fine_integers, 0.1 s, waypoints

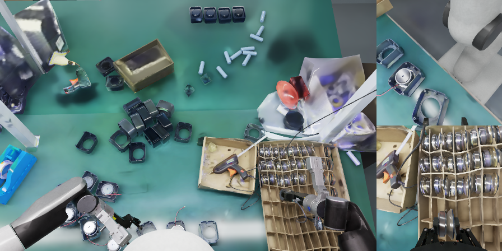R 347 -408 118, 44 18 -88, -2 -98 -22, 26. L 227 143 84, -32 -49 -81, -75 66 -10, 57. Camera 76 -25 1269, 43 -3 -90, -3 -100 2
34656,-40810,11763,-28566,1009,-6638,2593,22655,14324,8362,10257,-23743,4615,5745

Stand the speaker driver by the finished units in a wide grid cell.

34994,-41429,11794,-28907,842,-6707,1034,22606,16124,7869,10043,-24266,4155,5708
